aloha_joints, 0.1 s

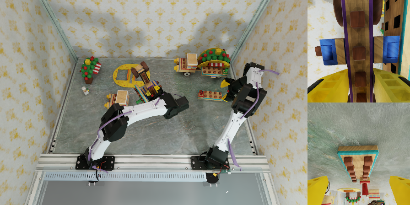R joints -29 141 125 -86 -28 66, 417 -443 58, 6 49 -87, -99 13 1, 90. L joints -60 123 106 -74 -75 74, 327 4 210, 86 43 -26, -49 83 -25, 31. Camera -165 3 954, 49 -1 -87, 0 -100 1
[-1.049, 2.151, 1.859, -1.292, -1.304, 1.294, 0.33, -0.508, 2.462, 2.187, -1.503, -0.481, 1.160, 0.96]

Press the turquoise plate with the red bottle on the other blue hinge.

[-1.049, 2.151, 1.859, -1.292, -1.304, 1.294, 0.00, -0.495, 2.452, 2.153, -1.468, -0.487, 1.170, 0.96]
